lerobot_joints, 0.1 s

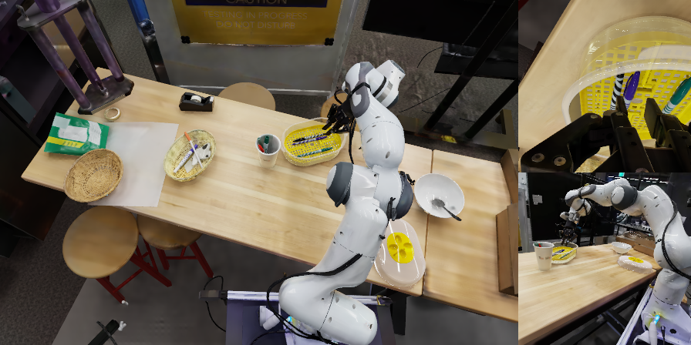R joints -25 48 11 -63 21 92 -128, 681 -92 70, -16 55 -82, -96 -29 0, 24. Camera -113 175 1202, 47 0 -88, 0 -100 0
{"j1.pos": -25.1, "j2.pos": 48.4, "j3.pos": 11.4, "j4.pos": -62.6, "j5.pos": 20.7, "j6.pos": 91.7, "j7.pos": -128.1, "grip.pos": 28}

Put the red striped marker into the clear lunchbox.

{"j1.pos": -24.2, "j2.pos": 37.7, "j3.pos": 12.5, "j4.pos": -73.6, "j5.pos": 21.7, "j6.pos": 93.8, "j7.pos": -125.5, "grip.pos": 42}
